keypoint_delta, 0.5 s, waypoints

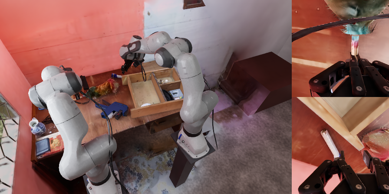R -178 958 1170, -35 94 2, -48 -16 -86, 44. L -542 1060 957, -9 98 18, 42 20 -89, 4. Camera 1094, 0 74 67, 100 0 0

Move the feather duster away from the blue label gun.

R501498499499499497503501505 L501448499499500504503502496
